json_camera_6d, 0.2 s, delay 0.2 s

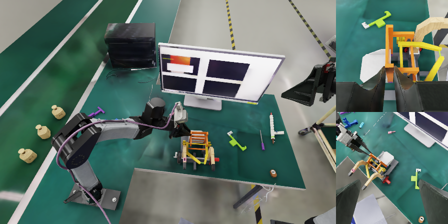R 364 -66 545, -61 -26 75, 79 -32 53, 87. L 92 89 820, 97 19 18, -5 82 -57, 12. Camera 869, 0 -61 -79
{"right": {"position": [0.364, -0.066, 0.545], "rotation": [-0.095, -0.912, -0.400, 0.785, -0.315, 0.533], "gripper": 0.087}, "left": {"position": [0.092, 0.089, 0.820], "rotation": [0.256, -0.543, -0.799, -0.055, 0.818, -0.573], "gripper": 0.012}}

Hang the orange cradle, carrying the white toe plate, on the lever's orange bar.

{"right": {"position": [0.364, -0.066, 0.545], "rotation": [-0.097, -0.911, -0.400, 0.785, -0.317, 0.532], "gripper": 0.087}, "left": {"position": [0.088, 0.100, 0.827], "rotation": [0.272, -0.564, -0.780, -0.064, 0.798, -0.600], "gripper": 0.000}}
